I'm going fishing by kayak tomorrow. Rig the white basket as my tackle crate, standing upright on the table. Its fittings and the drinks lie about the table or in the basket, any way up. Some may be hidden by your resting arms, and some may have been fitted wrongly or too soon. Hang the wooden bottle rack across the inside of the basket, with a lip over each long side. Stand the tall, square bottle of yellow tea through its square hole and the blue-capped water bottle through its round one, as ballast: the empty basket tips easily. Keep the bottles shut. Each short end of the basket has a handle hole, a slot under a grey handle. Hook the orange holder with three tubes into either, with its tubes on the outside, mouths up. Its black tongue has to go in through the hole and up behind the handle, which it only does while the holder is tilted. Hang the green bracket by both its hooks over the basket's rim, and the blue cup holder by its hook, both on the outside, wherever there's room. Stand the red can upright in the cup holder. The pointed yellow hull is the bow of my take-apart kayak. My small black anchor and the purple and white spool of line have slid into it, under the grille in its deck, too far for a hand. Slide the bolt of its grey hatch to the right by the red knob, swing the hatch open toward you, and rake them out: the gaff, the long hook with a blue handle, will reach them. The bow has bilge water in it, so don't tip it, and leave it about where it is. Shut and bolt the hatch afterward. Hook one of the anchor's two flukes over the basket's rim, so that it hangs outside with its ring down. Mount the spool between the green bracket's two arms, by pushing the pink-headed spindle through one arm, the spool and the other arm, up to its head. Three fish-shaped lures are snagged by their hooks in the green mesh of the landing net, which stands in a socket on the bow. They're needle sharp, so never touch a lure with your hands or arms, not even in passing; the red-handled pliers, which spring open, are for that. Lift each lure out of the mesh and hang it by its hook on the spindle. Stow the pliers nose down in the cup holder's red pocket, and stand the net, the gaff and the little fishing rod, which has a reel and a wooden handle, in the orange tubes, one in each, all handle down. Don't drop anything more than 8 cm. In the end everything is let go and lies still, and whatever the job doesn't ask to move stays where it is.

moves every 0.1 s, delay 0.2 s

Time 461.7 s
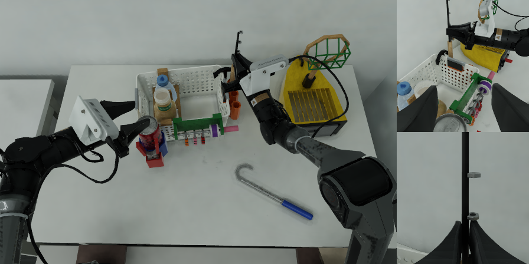C564 R521660382464495593593501537005 L467640328577529557560499420049

R499508500
R499508501
R499507501
R499506501
R499503501
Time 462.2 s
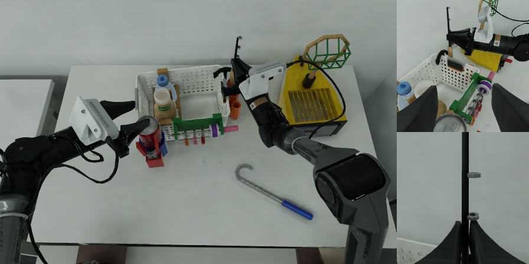C564 R521664382464496593593501536005 L467640328577529557560499420049

hold
R499498500
R499497500
R500497500
R500497500
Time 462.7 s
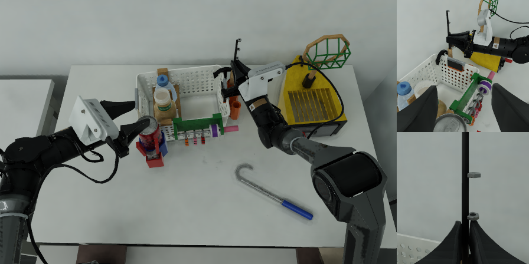C564 R521666382464496593593501536005 L467640328577529557560499420049

R499497500
R500498500
R500498500
R500498500
R499498500
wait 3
R500499500500500500522
R500498500500500500522
R500499500500500500514
hold
hold
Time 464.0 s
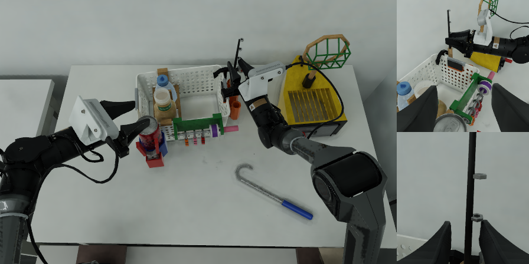C564 R521666382464496593593502536025 L467640328577529557560499420049

hold
R505501487
R510503475
R512504464495499495500
R511504459491498491500
R507504462487498486500
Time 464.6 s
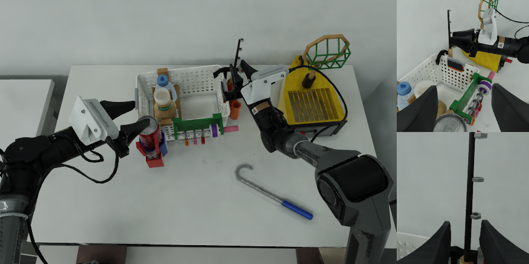C564 R523664378464496593593502536025 L467640328577529557560499420049

R503507465484497482500
R502515465482496479500
R504521462481496478500
R508527459480495477500
R510531457479495477500
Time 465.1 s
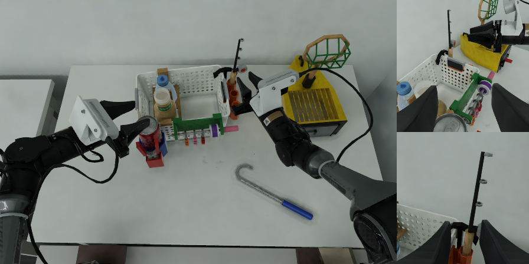C564 R526659361462517591591491540025 L467640328577529557560499420049

R508530470484496484500
R508533470484496484500
R510537466483496484500
R509535472485496486500
R510538470483496485500
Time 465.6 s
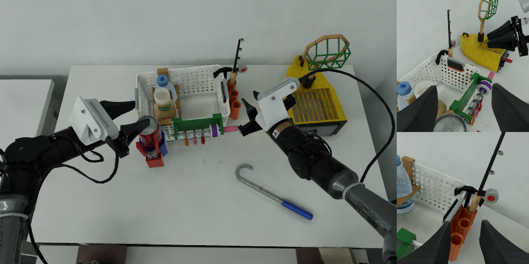C564 R529661348462538584586481547025 L467640328577529557560499420049

R512541467481495484500
R511539472483496485500
R512542469482495484500
R513545466479495483500
R511542472482496485500
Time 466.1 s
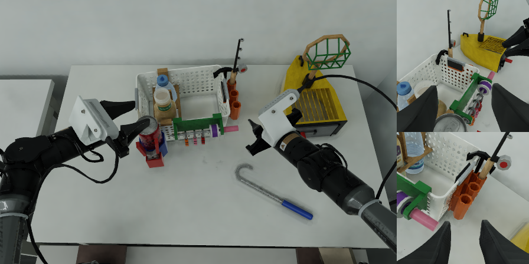C564 R533666336465556575580476555025 L467640328577529557560499420049

R512545470480495484500
R514547467478494483500
R516551462475493481500
R517552460473493480500
R516551460472493480500
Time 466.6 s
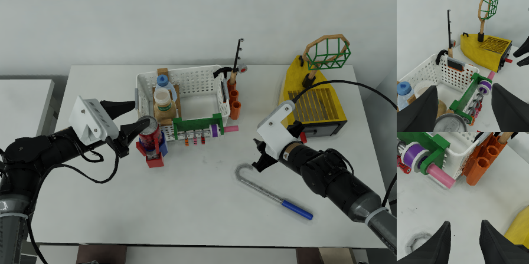C564 R536673327471572563573474564025 L467640328577529557560499420049

R516550461472493480500
R515549463471493481500
R515549465471494481500
R513541471476495484500
R513538472476495485500
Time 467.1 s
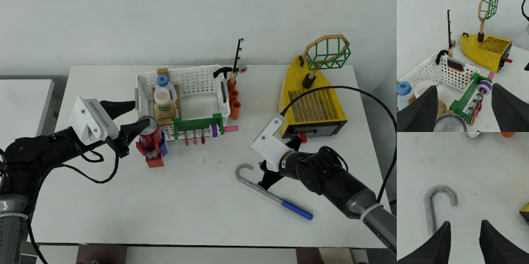C564 R540684315482590539562480576025 L467640328577529557560499420049

R513537472476496486500
R513537471476496486500
R513534472478496487500
R512531473479497488500
R512529473480497488500
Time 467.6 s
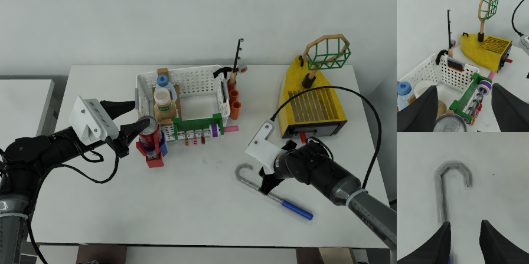C564 R541690312489596525557486581025 L467640328577529557560499420049

R513529472479497488500
R513529472479497488500
R514529471479497488500
R514527472480497489500
R514524473482498490500
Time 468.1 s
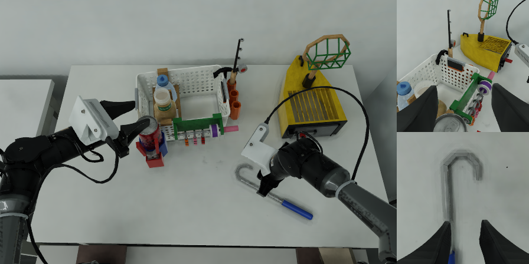C564 R541694311493598516554490583025 L467640328577529557560499420049

R513521474484498491500
R513519475484499491500
R513519475484499491500
R514519475485499491500
R512516477487499493500
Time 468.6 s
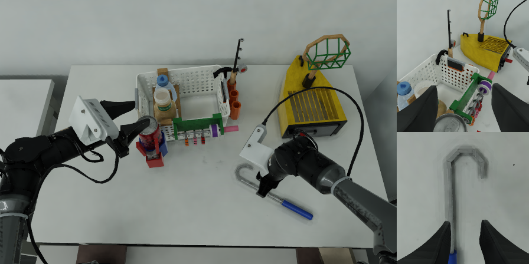C564 R541696310495599512553493584025 L467640328577529557560499420049

R510510482490499495500
R508507486493500496500
R506504490495500497500
R503502494
R502501498
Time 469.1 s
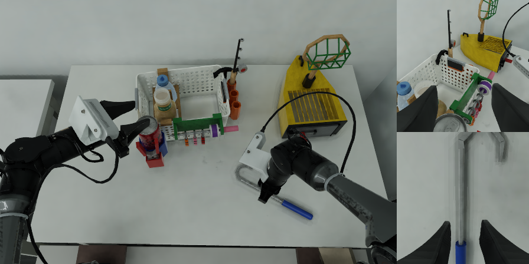C564 R543699305500600502552498585025 L467640328577529557560499420049

hold
hold
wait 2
R500509500
R500518500
R500516501
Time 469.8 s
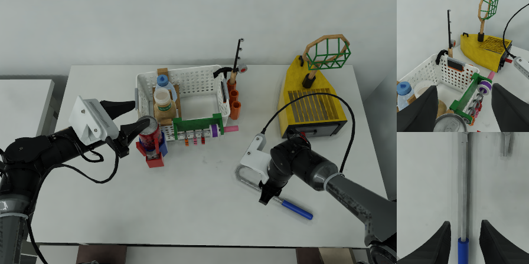C564 R543700304501600500552499585025 L467640328577529557560499420049

R498516503
R497515504503501502500
R497516504
R497511503
R497509504
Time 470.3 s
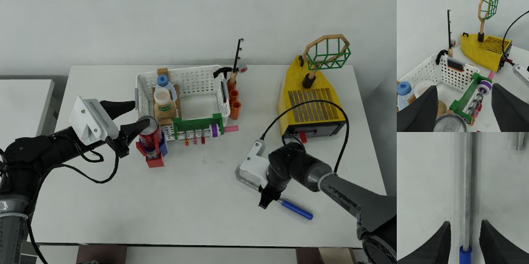C564 R544707303502600499552500585025 L467640328577529557560499420049

R497508504
R497507503
R497506503
R497506503
R498507503
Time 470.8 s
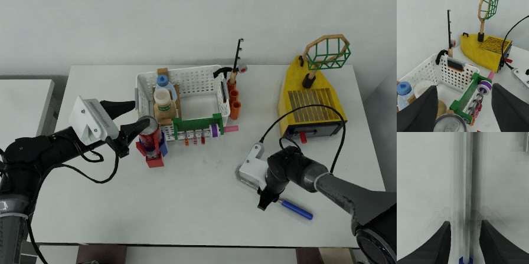C564 R544711303502600499552500585025 L467640328577529557560499420049

R498507504
R498505504
R497502504
R497501503
R497500503
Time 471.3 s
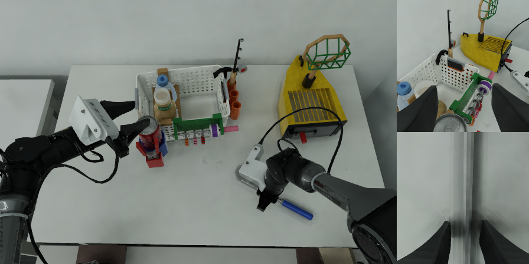C564 R544713303502600499553500585025 L467640328577529557560499420049

R498500503
R498500503
R498500502
R499499502
R499499501
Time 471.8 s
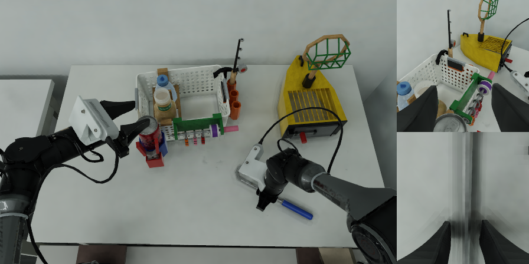C564 R544713303501600500553499585025 L467640328577529557560499420049

hold
hold
R500500501500500500474
R500500500500500500474
R500499501500500500489
R500500500500500500494
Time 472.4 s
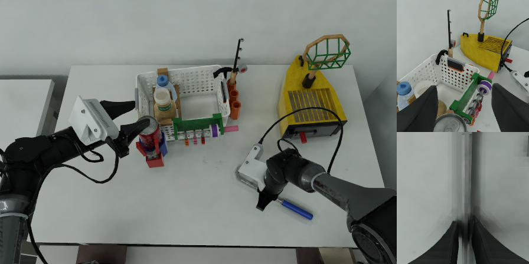C564 R544713304501600500553499585008 L467640328577529557560499420049

R500500500500500500494
R500500500500500500494
R500488500
R500475500
R499461500505500503494
R499451498509501505494
R499452499513503508494
R499456500514505509494
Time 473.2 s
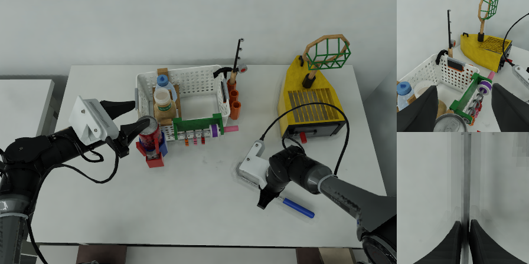C564 R543706304498600504553497585006 L467640328577529557560499420049

R499463503514507510494
R499467507515508510494
R497470513515508511494
R495470518517509512494
R495471523517509512494
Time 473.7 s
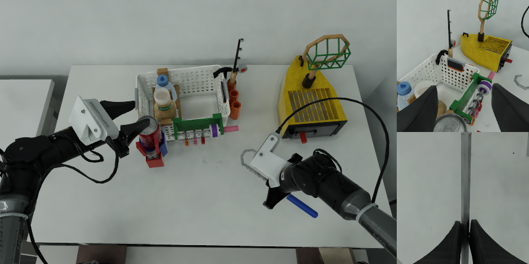C564 R543688304486596525561489578006 L467640328577529557560499420049

R495471526517511513494
R495471530517511513494
R494469532518511514494
R494468535518511514494
R494466536519511515494
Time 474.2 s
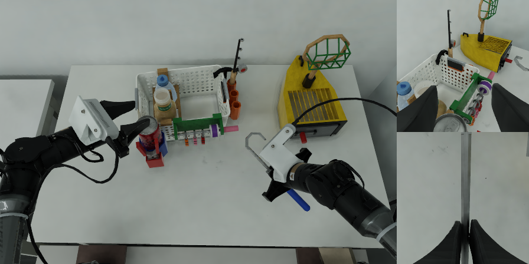C564 R541679309478588542572486568006 L467640328577529557560499420049

R495465538519511516494
R494462539519511516494
R495461540519510516494
R494458540520510517494
R494455543521510518494
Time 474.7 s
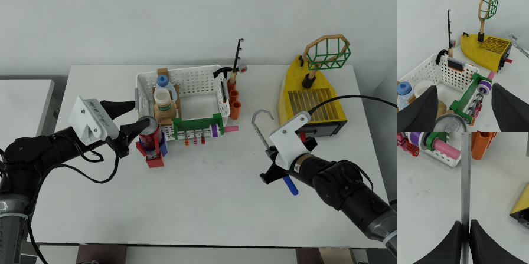C564 R540670320472574561584488553006 L467640328577529557560499420049

R494453544521510519494
R495452545521510519494
R495451544521510519494
R496449544522509520494
R497447544523509520494
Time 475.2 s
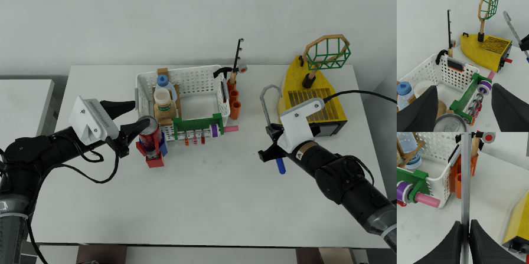C564 R540662331469559574591495542006 L467640328577529557560499420049

R498445544524507520494
R498444543524507520494
R498443542524506522494
R498442541525505520494
R499441540525504520494
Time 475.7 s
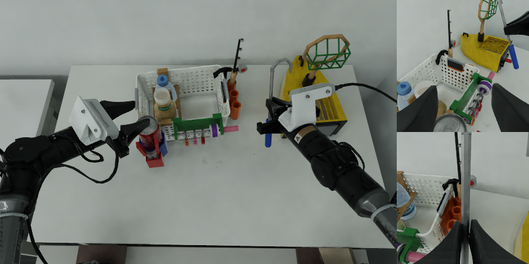C564 R540654344469540586595510530006 L467639328577529557560499420049

R499441539526503520494
R498442538526502521494
R496443537527501521494
R492447531525499519494
R489450526523498516494
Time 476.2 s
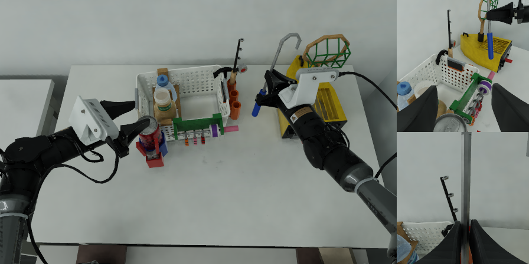C564 R539647360469518593593526526006 L467639328577529557560499420049

R488459520521498512494
R487465515519497510494
R489471509518497508494
R492474505517498507494
R495474502516498506494
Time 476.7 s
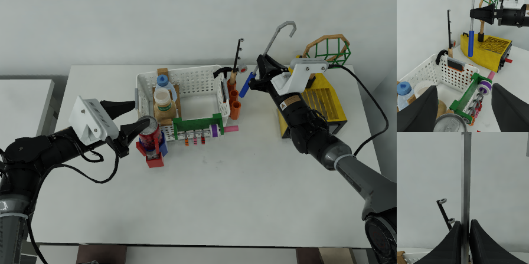C564 R536648370468506594589535529006 L467639328577529557560499420049

R497474500516499506494
R498471498515499505494
R498470498515499505494
R498468499515499505494
R498467499515499505494
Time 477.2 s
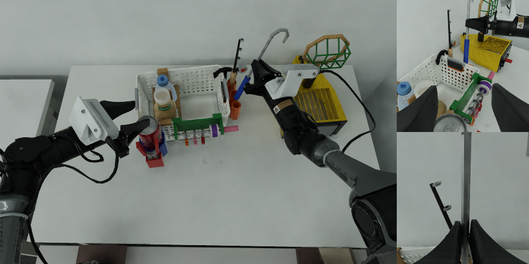C564 R534655372466504594588536530006 L467639328577529557560499420049

R499465498515499505494
R499467498515499505494
R499470499514499504494
R499472499513499504494
R499472499512500504494
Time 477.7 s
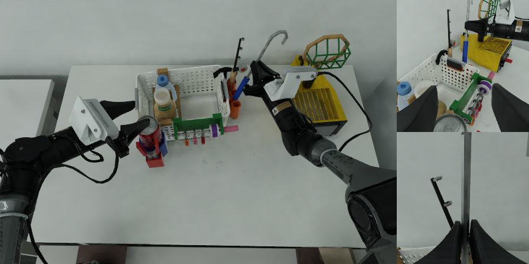C564 R533656373466501594588536531006 L467639328577529557560499420049

R499472499512500504494
R499472499512500503494
R499472499512499503494
R499472498512499503494
R499471498511499503494
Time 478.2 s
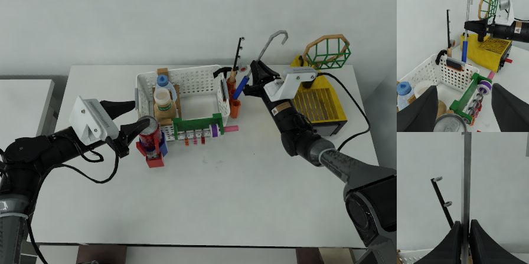C564 R533656373466499594588536532006 L467639328577529557560499420049

R499473498510499502494
R499475498510500502494
R500477498508500502494
R500482499506500502494
R500488499503500502494
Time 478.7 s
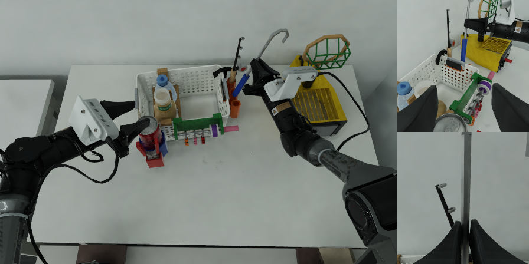C564 R533653373466494594587535534006 L467639328577529557560499420049

R500492499
R500495499
R500497500
hold
hold
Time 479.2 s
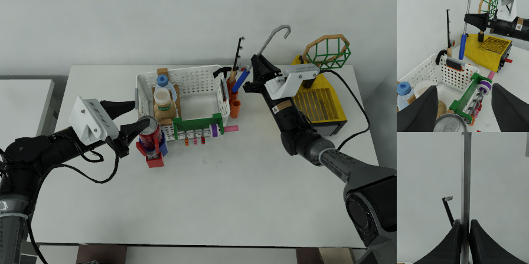C564 R533650373466490594587534535006 L467639328577529557560499420049

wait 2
R500503501501500501494
R500505502502500501494
R501507502503500501494
R501510503
R500512503
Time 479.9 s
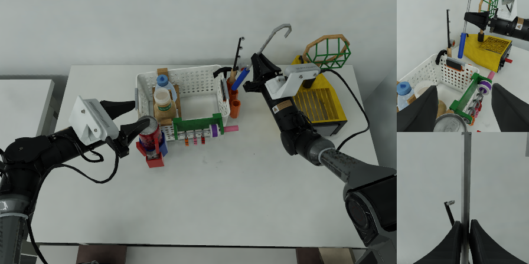C564 R533649373466487593586535536006 L467639328577529557560499420049

R500512502
R501512502
R501512502
R501511502
R501510501
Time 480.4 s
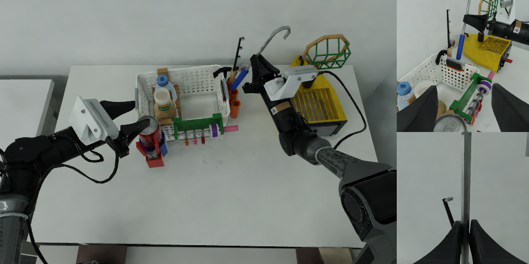C564 R533651374466485593586535537006 L467639328577529557560499420049

R501509501
R501508501
R501508501
R501508501
R501507500
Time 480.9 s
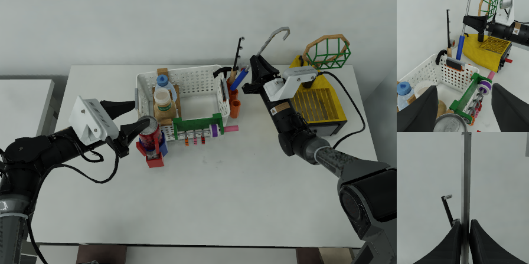C564 R533652374466485593586535537006 L467639328577529557560499420049

R501505500
R501503500
R501502500
hold
hold
